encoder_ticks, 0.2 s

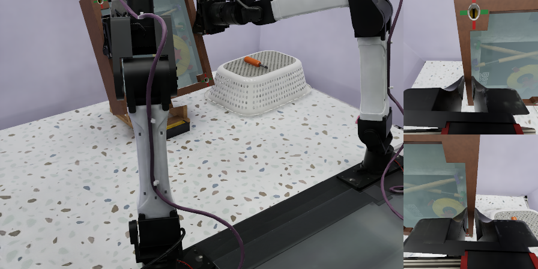R joints 24 101 83 5 19 4, 520 -136 265, 97 6 -23, 7 -100 1, 18. L joints -28 99 80 5 -30 -5, 502 141 266, 98 6 -21, 6 -100 -2, 18. Camera -515 570 654, 71 -49 -51, -57 -82 0
2327,3195,2991,2100,2266,2097,18,1732,3172,2957,2109,1706,1986,18

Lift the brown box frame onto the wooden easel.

2328,3195,2995,2123,2267,2098,0,1732,3168,2957,2118,1703,1979,0
